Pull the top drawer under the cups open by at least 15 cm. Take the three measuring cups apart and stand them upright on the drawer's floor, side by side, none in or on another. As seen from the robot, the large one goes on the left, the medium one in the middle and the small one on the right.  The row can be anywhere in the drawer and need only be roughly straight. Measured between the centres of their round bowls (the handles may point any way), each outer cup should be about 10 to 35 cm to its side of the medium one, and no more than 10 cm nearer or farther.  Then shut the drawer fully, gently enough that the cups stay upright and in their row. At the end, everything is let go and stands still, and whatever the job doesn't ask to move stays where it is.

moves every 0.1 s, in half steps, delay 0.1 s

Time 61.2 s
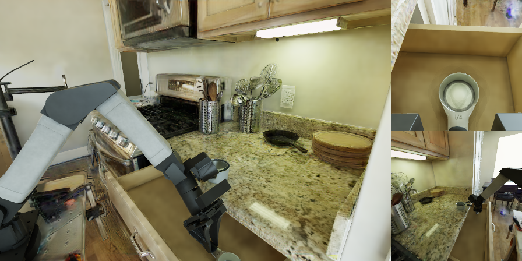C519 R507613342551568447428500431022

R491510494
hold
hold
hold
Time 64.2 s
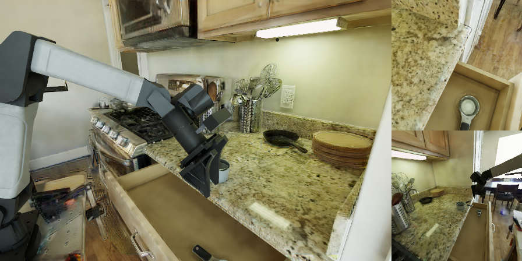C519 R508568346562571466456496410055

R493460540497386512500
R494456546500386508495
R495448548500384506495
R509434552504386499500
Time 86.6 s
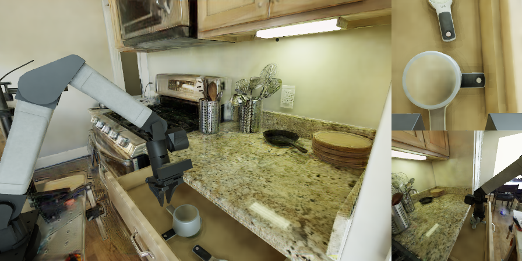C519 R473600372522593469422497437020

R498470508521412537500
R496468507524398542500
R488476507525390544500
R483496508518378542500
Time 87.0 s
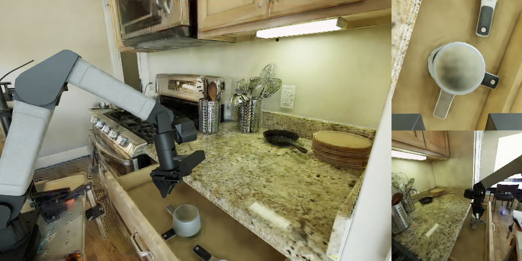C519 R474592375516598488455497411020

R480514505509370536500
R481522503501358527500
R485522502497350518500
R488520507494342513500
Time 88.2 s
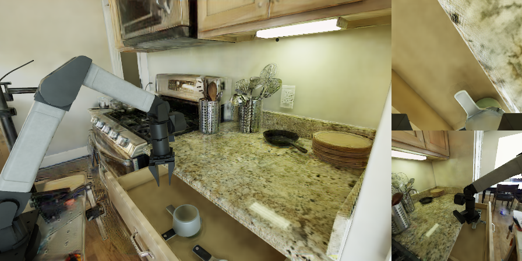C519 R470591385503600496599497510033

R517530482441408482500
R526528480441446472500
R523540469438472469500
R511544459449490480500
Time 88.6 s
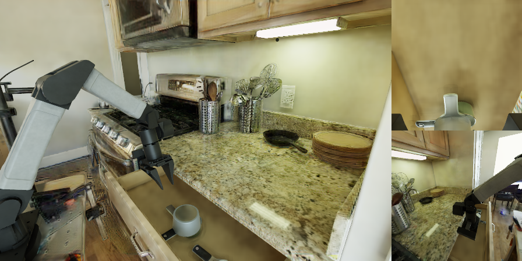C519 R471595387520596482579496561038

R502540455461498491500
R500522463476502496500
R498518468484502498500
R493522471485502500500
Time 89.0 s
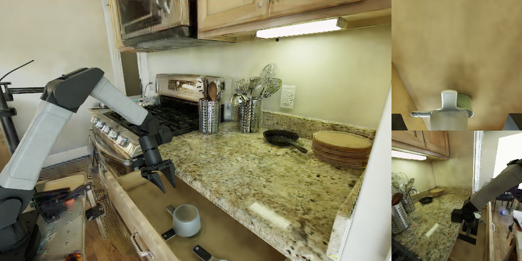C519 R474597385530590468575499566038

R491524473487502503500
R490524476489502503500
R492522483493502504500
R496512491
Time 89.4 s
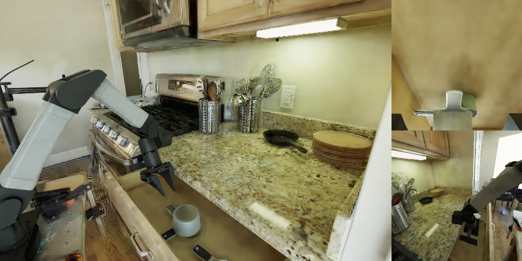C519 R473599383530588463575502566038

R499502496
hold
hold
hold
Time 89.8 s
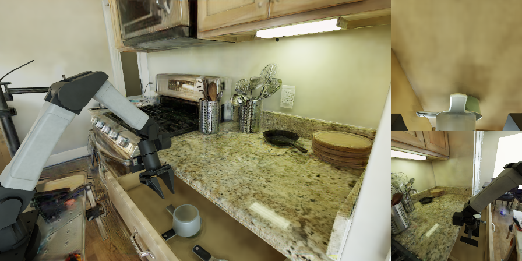C519 R473600382529588462575504566038

hold
R506516493
R512534485
R516550473
R516562465495500505500
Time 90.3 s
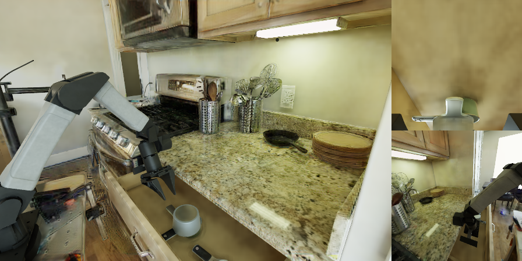C519 R474603382531588464576500565038

R513558466494498507500
R512550472495496505500
R512536480495496503500
R511530484495496505500
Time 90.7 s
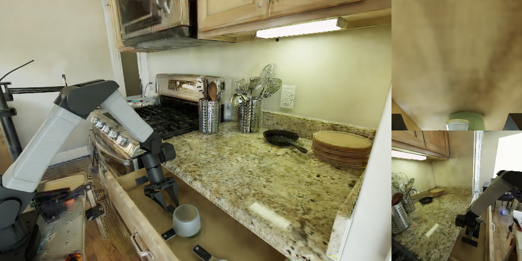C519 R477612378530588464577500564038

R506520487495496505500
R505512491497496503500
R504510493
R502510492
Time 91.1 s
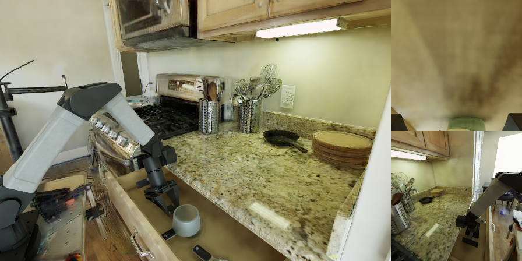C519 R477614377530588463576501565038

R502510492
R502510492
R502508492
R500508492
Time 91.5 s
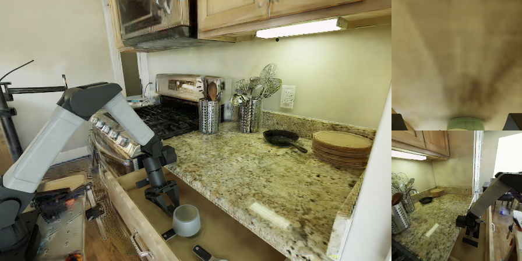C519 R477614377530588464575501566038

R500508492
R500508492
R500508492
R500508492
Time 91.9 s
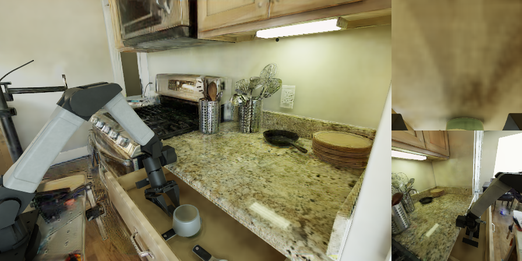C519 R477614377530588464575502566038

R500508492
R500508492
R500508492
R500506492
R500506494
R498506493
R500506494
R500506494
R500506494
R500506494
R500506494
R500506494498502501463
R500506494498502501463
R500506494498500501477
R494500492498502501478
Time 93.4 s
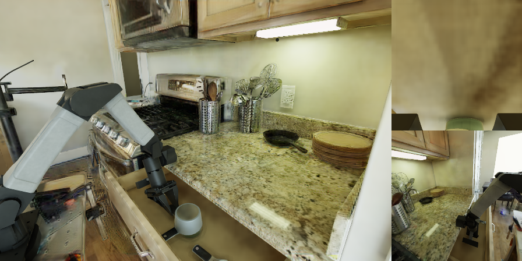C519 R478614377530588464575502567023

R494500492498502501478
R493500494498502501478
R493500494
R493500494
R493500494
R493500494
R495500495
R495500495
R495500495
R497500497
R497500497
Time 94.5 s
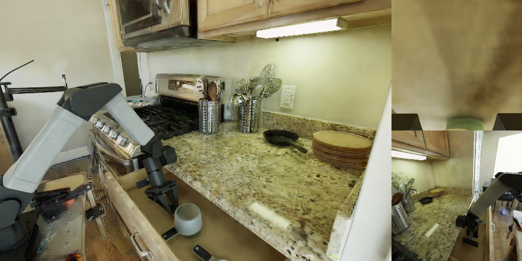C519 R477614377530588464575501566023

R497500497
R497500497
R497500497
R497500497
R497500497
R497500497
R497500497
hold
R497484497
R497470497
R499450498
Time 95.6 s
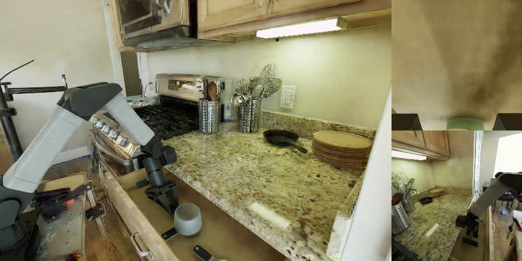C519 R477614377530588464575501566023

R501434502
R507396512505498495490
R514362526511496489490
R529328547520494481490
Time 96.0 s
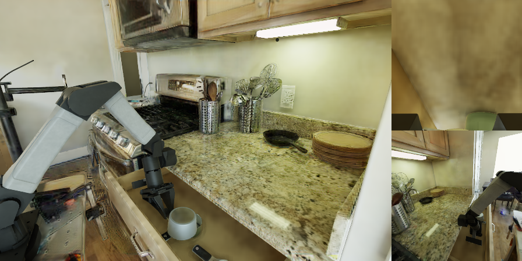C519 R473610368519586453576517562023

R546302573529492471490
R557310586542504462490
R557332586553520457490
R542362574562540457490
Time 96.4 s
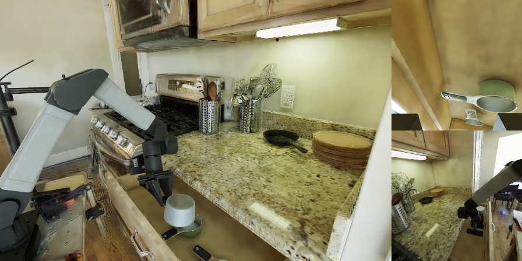C519 R474594367515586451579519559023

R529380568567554458490
R525384569572564457490
R526380573574568456490
R526378573577568455490
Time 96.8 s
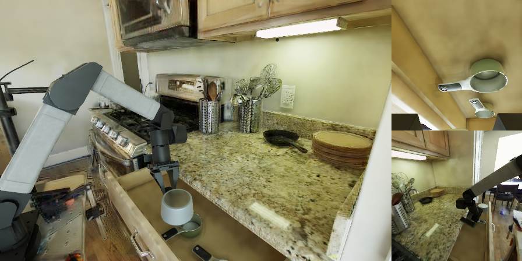C519 R477588367510591461594504533023

R524376573577570455490
R522372570574570456490
R524368571574570456490
R524368571574568456490
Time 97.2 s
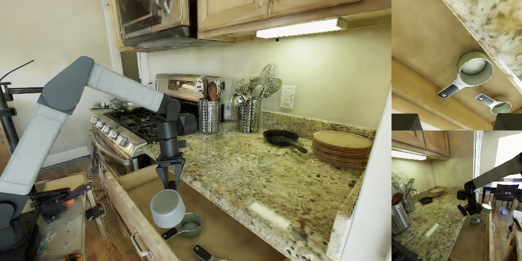C519 R478585367508597475600491497023

R526366573573568454490
R528364574573568454490
R533364577573568452490
R531362575573568454490
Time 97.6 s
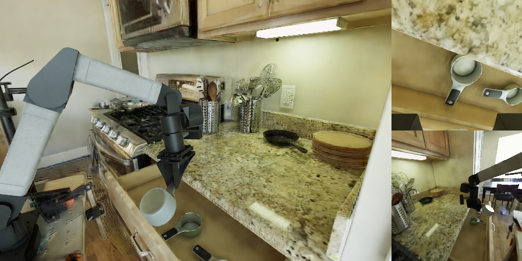C519 R479580367510599491588487455023

R528362572570568455490
R520368570567564458490
R516374569565560460490
R527362576565536445490
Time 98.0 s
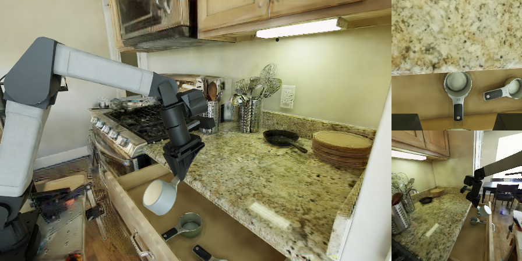C519 R485573369526596508557492418023

R540346581562514426490
R548332590559498414490
R548328592556490409490
R548338596551486410490
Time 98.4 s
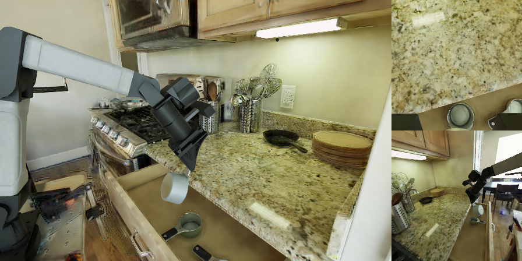C519 R495566374556580523541497409023

R540352596548484414490
R534368596545484417490
R526374601543482418490
R530380610544482417490
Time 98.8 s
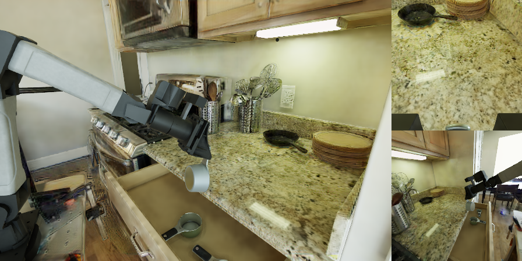C519 R508560380583545534538498408023

R529398616542480420490
R519438607535482431490
R515452597532484434490
R505448586524486449490
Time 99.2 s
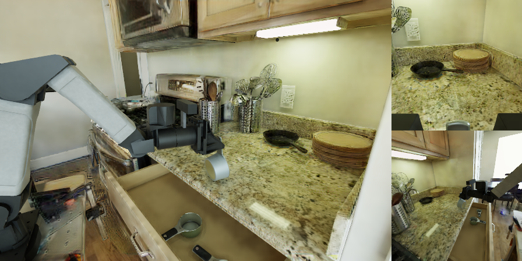C519 R519557389592500540540500408022

R497456580515484467490
R492468575509484482490
R486480573506484487490
R479480569502484492490
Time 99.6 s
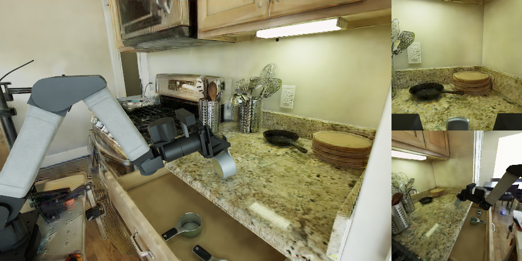C519 R523557392590481539540500408022

R475478568502484494490
R471478567501484496490
R471478567501484496490
R471478567501482496490
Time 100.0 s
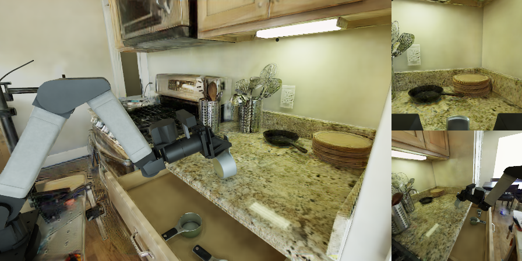C519 R524557392590480538539500408023

R471476567501482496490
R471478567501482496490
R471478567501482496490
R471476567501482496490
R471476567501482496490
R469476566501482496490
R469476566501482496490
R469478566501482496490
R500500500500500500490
hold
R495498511
R490498520
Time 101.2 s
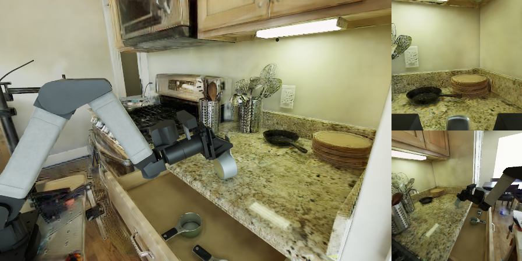C519 R525557390590478537538503408023

R486496527494494498490
R486496527494494498490
R488482530494494500490
R490466530494494500490
R505452536496494493490
R517440544498494485490
